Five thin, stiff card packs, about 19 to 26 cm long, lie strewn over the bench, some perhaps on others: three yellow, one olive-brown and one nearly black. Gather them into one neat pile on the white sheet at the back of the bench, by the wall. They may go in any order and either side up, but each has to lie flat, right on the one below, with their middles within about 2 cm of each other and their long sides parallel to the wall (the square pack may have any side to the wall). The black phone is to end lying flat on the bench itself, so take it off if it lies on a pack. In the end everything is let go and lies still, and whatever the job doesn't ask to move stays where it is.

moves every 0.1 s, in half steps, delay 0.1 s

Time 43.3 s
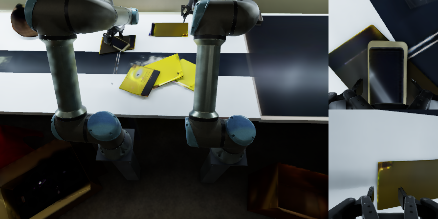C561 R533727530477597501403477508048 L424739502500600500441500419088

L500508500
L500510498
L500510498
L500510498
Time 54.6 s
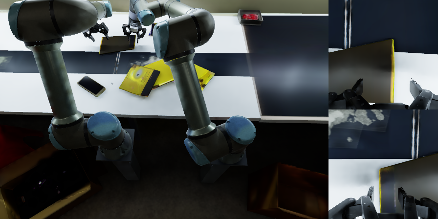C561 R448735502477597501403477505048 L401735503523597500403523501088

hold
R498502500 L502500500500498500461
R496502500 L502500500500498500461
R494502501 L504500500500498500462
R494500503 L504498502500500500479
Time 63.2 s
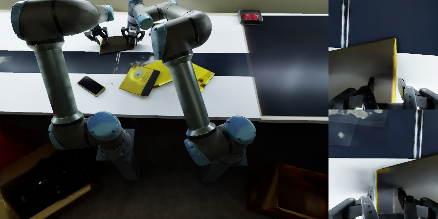C561 R445741502477597501403477503048 L403740503523597500403523499049

R498504500 L506500499
R496504500 L506500499
R496506500 L504498502
R496506500 L506498501
R496506500 L506498501
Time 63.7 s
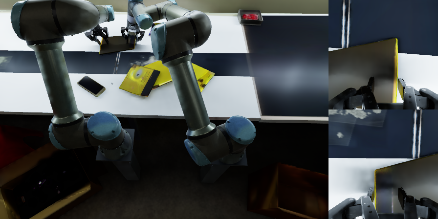C561 R445741502477597501403477504048 L403740503523597500403523499049

R496506498 L506498499
R496508498 L504498500
R496508498 L506498499
R498506500 L504496502
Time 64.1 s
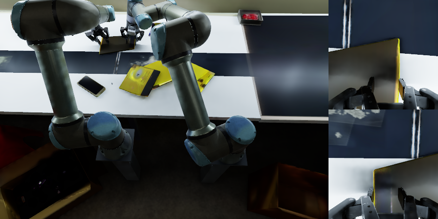C561 R444741502477597501403477504048 L404741503523597500403523499049

R498506498 L504496502
R498506498 L504496502
R498506498 L504496502
R498506498 L504496502
R498506498 L504496502
R498506498 L504496502
R498506498 L504496502
R496506498 L504496502
R496506498 L506496501
R496504498 L506492501
R496500498 L506490501
R498494498 L510484501
R500488500 L512478503
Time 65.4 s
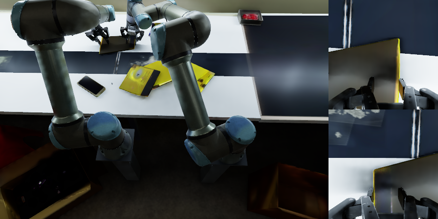C561 R444741503478597501403478504049 L404740503522597500403522499049

R510478505 L523470510
R521470510 L533468513
R538462517 L550462520
R546460518 L558458521
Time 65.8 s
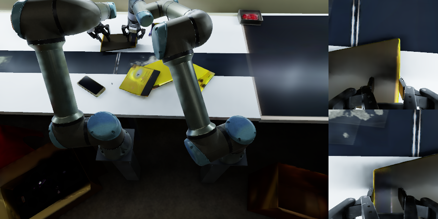C561 R447737504478598501403478504049 L408736504522597500403522499049

R554456521 L567452526500502500500
R556456521498502502500 L569450526500504500500
R558454523 L571448528
R558454521 L571448528
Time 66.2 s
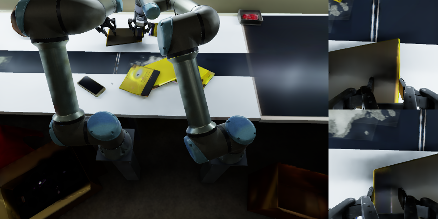C561 R458729508478598501403478505049 L418728508522598499402522500049

R558450523502502500500 L571448528502502498500
R558450523 L571448526
R548460518 L560456521
R535470515 L550464518502502498500
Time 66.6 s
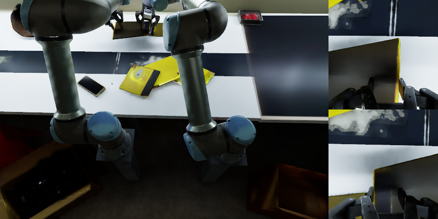C561 R471720512479598501403479506049 L431719514522597499403522501049

R515484507 L527478510
R504492504 L516488505
R496498500 L508494501
R496498500 L508494501
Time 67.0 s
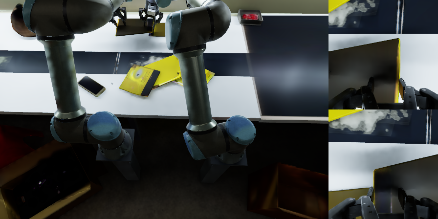C561 R473718513479598501403479506049 L434717515523597500403523502049

R496498500 L508494501
R496498500 L508494499
R496498500 L508494499
R496498500 L508494501
R496498500 L508496501
R496498500 L508496501
R496498500 L508496499
R496498500 L508496499
R506498503 L518498504
R517498507500502502500 L529498510500502500500
R523498510 L537498513
R523498510 L537500513
R523498510 L539502513
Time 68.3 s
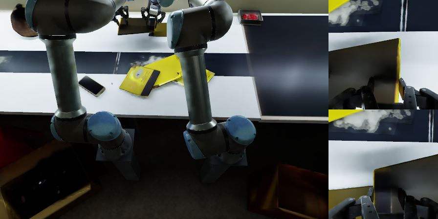C561 R478718515479598502403478507049 L438716517522598500403522502049

R521498510 L537502511500502498500
R521500508 L537502511
R521500510500502502500 L537502511
R525502510 L539504513500502500500
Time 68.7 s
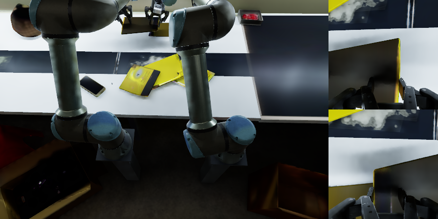C561 R483719517479598502403478507049 L443717519522597499403522503049

R523502510 L539504513
R523504510 L539504513
R517502509 L533502509500502498500
R519504508 L533504509
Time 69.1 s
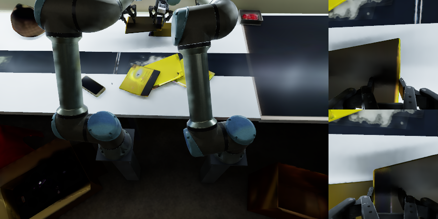C561 R488719518478598502403478508049 L448718521522598499402522503049

R519508508498502502500 L535504511
R523510510 L539506513
R523512508 L539506513500502498500
R523512510 L539506511
